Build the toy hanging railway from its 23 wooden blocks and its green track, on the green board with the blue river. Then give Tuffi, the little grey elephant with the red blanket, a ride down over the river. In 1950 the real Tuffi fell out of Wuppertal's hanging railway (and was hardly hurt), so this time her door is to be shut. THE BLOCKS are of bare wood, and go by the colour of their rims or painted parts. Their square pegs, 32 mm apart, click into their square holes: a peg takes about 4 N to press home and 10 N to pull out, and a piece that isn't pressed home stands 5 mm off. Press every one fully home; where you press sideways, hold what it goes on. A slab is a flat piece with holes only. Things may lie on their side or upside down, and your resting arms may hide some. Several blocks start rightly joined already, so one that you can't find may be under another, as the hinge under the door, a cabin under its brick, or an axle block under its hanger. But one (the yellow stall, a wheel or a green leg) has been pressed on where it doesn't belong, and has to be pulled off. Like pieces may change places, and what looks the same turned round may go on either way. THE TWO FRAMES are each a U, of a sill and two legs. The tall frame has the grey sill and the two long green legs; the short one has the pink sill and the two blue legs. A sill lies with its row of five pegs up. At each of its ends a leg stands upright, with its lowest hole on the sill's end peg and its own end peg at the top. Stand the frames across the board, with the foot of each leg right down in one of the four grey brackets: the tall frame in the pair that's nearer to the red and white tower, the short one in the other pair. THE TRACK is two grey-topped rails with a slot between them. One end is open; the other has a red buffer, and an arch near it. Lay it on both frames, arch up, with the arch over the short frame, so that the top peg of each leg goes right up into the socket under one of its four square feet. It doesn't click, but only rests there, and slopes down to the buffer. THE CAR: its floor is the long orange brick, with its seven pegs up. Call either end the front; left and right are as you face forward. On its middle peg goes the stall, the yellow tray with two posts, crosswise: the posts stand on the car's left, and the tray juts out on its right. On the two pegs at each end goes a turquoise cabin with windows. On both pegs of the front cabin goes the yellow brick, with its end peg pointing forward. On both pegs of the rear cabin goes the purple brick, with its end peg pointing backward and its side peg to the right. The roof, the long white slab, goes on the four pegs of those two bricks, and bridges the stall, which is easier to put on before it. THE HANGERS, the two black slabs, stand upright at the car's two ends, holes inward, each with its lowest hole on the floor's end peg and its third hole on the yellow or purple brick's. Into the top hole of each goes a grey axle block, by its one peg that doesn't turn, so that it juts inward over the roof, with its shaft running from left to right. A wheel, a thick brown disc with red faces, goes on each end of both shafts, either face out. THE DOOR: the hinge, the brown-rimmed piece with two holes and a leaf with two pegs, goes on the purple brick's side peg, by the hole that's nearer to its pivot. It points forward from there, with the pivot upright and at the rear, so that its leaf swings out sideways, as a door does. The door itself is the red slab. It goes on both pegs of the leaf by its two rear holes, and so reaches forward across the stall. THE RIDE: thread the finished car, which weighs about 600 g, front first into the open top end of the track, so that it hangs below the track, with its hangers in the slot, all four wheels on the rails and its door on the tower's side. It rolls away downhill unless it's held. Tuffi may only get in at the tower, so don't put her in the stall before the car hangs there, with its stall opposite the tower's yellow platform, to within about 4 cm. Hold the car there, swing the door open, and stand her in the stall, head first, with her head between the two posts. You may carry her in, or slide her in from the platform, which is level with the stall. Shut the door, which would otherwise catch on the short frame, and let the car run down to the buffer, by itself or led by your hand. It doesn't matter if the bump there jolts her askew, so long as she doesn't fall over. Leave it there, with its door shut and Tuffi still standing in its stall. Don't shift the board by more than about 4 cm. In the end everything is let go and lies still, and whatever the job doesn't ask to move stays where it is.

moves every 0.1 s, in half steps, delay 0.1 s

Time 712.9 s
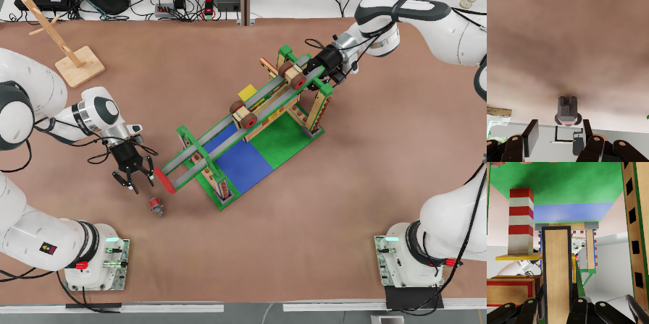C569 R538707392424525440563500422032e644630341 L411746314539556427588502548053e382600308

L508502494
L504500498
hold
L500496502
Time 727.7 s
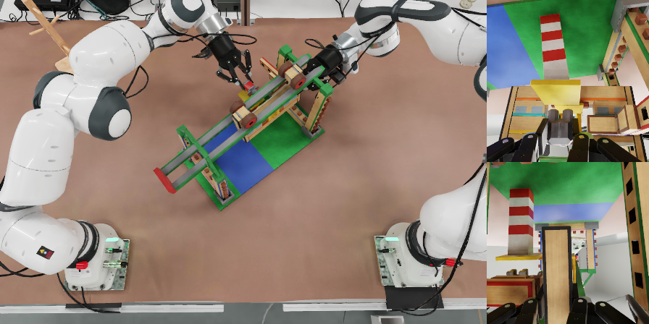C569 R538707392424525440563500422032e644630341 L500709396556557440579486560030e406643337

L520528488498498494490
L518526492500498492490
L514522496500498492490
L510520500500498492490
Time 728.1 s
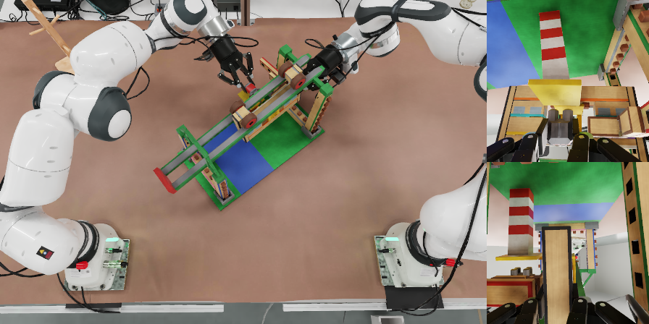C569 R538707392424525440563500422032e644630341 L502710394556557439579487560030e407642336

L508520500500498492490
L508520500500498492490
L508518500500498492490
L504510500498498494490
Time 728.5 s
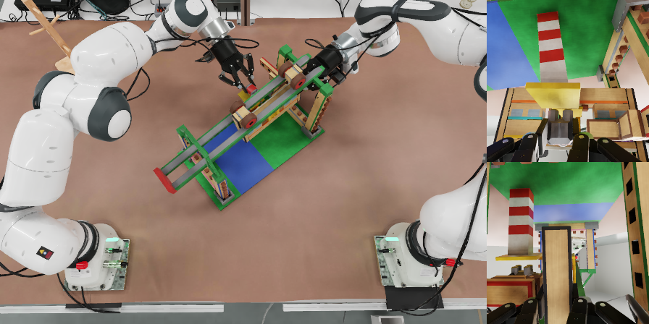C569 R538707392424525440563500422032e644630341 L502711394557556440578486561030e407642336

hold
L502496504
L502494504
L504494502
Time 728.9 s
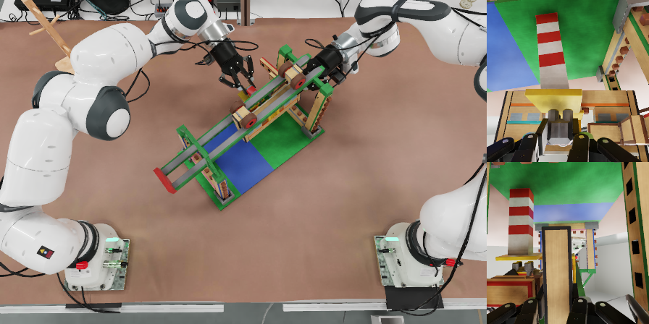C569 R538707392424525440563500422032e644630341 L502713394558555440578485561030e406642336

L506496500
L506496500
L504498500
hold
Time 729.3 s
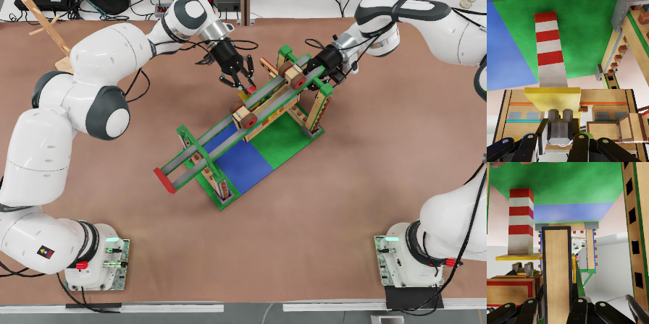C569 R538707392424525440563500422032e644630341 L503712394559555440577484561030e406642336

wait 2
L504504500
L506506498500502500490
L510510492
L514512490
L516514486
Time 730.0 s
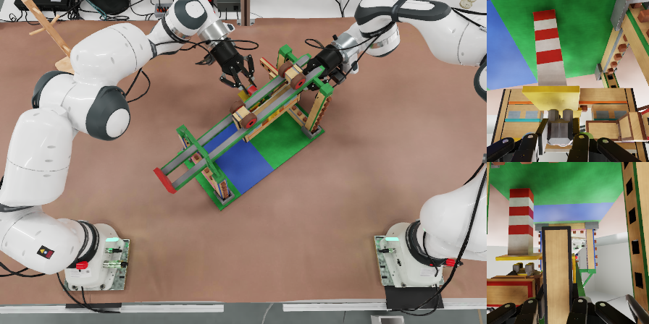C569 R538707392424525440563500422032e644630341 L503712393559554440578484561030e406642336

L518516486
L514516490
L512516490
L510514490
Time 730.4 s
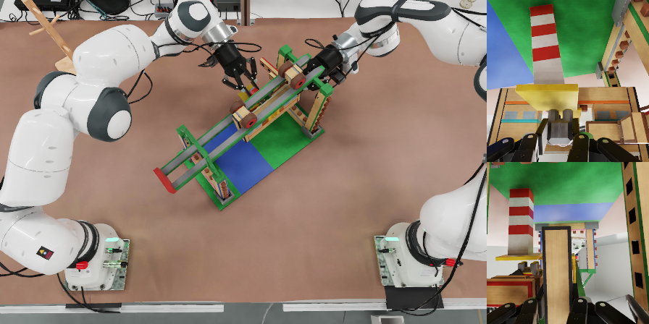C569 R538707392424525440563500422032e644630341 L505713392558554439578484561030e407642336

L510512490
L510510490
L506508492
L504506494
